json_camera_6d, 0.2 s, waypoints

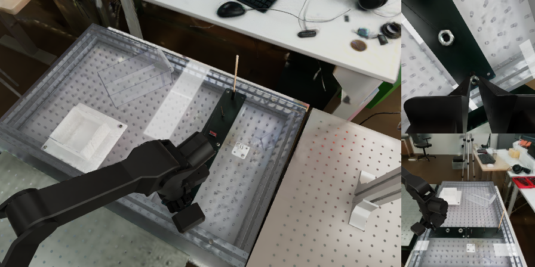R -58 151 655, 6 42 91, 51 77 -39, 10. Camera 685, 0 -45 -89
{"arm": {"position": [-0.058, 0.151, 0.655], "rotation": [0.861, -0.481, 0.168, 0.506, 0.771, -0.387], "gripper": 0.010}}

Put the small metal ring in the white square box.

{"arm": {"position": [-0.070, 0.131, 0.627], "rotation": [0.858, -0.489, 0.160, 0.510, 0.767, -0.390], "gripper": 0.000}}
